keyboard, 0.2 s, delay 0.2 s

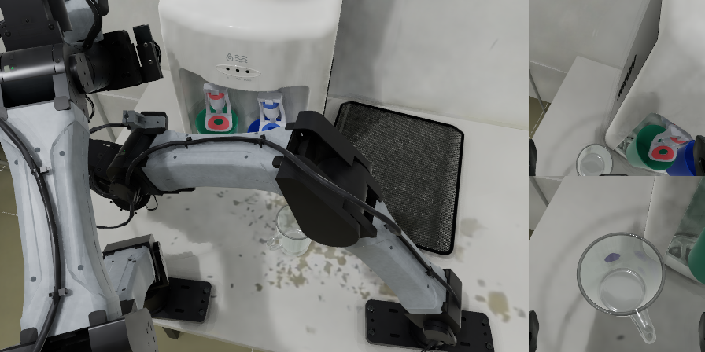R -189 610 457, -4 67 74, 100 3 3, 98. L -200 392 480, 9 55 83, 98 -22 3, 98. Camera 719, 0 82 58, 100 0 0

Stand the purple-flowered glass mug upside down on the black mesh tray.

-
